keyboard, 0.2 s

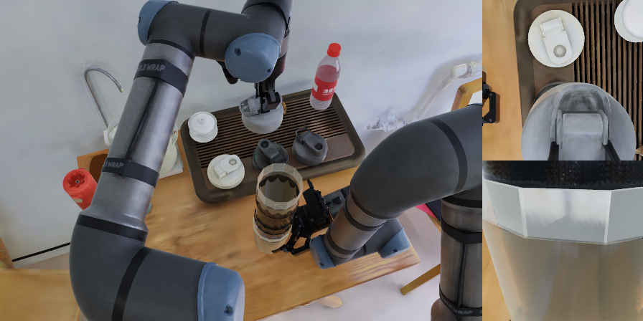R 68 980 335, -89 34 -29, -31 0 95, 78. L 48 708 554, 0 100 -1, -25 1 97, 34. Camera 1007, 0 87 50, 100 0 0

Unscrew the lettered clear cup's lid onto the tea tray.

R> x40 L> a11 f50 w28 q3 x34
